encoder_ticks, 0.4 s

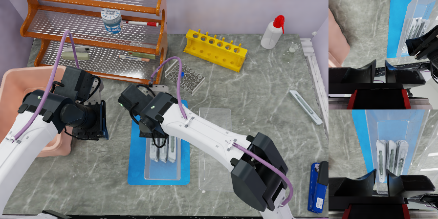R joints 52 124 106 -57 14 51, 292 55 78, 34 6 -94, -1 -100 -7, 31. L joints -18 83 72 -62 4 -19, 254 200 150, 25 -16 -95, 0 -99 17, 27. Camera 14 -5 845, 42 3 -91, 2 -100 -3
2643,3464,3256,1402,2202,2631,31,1845,2994,2863,1342,2092,1833,27

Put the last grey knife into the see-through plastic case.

2623,3424,3267,1354,2196,2608,37,1845,2994,2863,1342,2092,1833,27
